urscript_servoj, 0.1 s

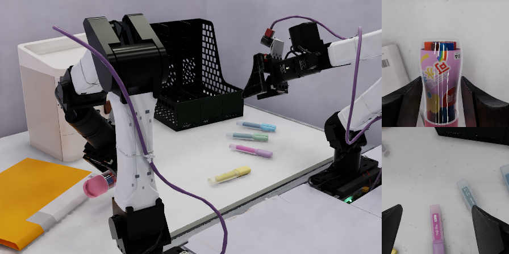R joints -12 48 26 -4 -29 7, 288 -278 153, 87 30 -39, 19 -94 -30, 82. L joints -12 89 54 -37 36 63, 284 171 65, 12 -62 -77, -98 -18 -1, 45. Camera -589 723 580, 69 -62 -37, -66 -75 0
servoj([-0.2073, 0.8386, 0.4495, -0.0645, -0.5006, 0.1138]) # right
rq_move(0) # right
servoj([-0.2014, 1.5600, 0.9402, -0.6443, 0.6270, 1.0942]) # left
rq_move(114) # left

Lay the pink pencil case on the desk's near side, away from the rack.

servoj([-0.0712, 1.4850, 0.8897, -0.7690, 0.6676, 1.2661]) # left
rq_move(255) # left
